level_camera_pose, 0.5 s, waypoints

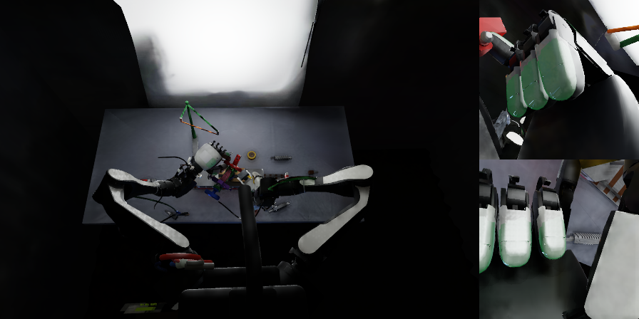R 82 1098 470, 27 44 86, 23 -89 38, 42, tips 29 100 70, 34 35 78, 15 70 -3, 30 67 -19, 44 66 -31. L -25 1074 537, 67 71 21, 43 -61 66, 11, tips 9 -92 84, 7 -54 86, 16 -80 19, 36 -79 13, 54 -79 7. Camera 1203, 2 89 46, 100 -2 0
R520774368527544586523411538042t500500500i500500500m500500500r500500500l500500500 L494769384567571521543439566011t500500500i500500500m500500500r500500500l500500500

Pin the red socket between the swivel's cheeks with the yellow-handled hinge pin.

R520774368527544586524411538000 L494768385568570524543436564000
